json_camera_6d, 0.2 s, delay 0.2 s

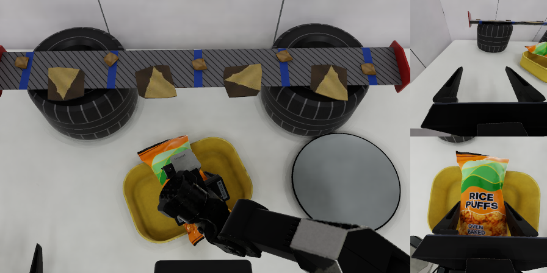R -35 98 817, -33 -23 91, 88 -44 21, 86. L -344 205 737, -1 -88 48, 100 -3 -4, 96. Camera 851, 0 -42 -91
{"right": {"position": [-0.035, 0.098, 0.817], "rotation": [-0.351, -0.869, -0.348, 0.875, -0.437, 0.208], "gripper": 0.086}, "left": {"position": [-0.344, 0.205, 0.737], "rotation": [-0.053, -0.476, -0.878, 0.999, -0.035, -0.042], "gripper": 0.096}}

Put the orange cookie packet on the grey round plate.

{"right": {"position": [-0.034, 0.097, 0.819], "rotation": [-0.353, -0.870, -0.343, 0.876, -0.437, 0.207], "gripper": 0.073}, "left": {"position": [-0.344, 0.205, 0.737], "rotation": [-0.053, -0.476, -0.878, 0.999, -0.035, -0.042], "gripper": 0.096}}
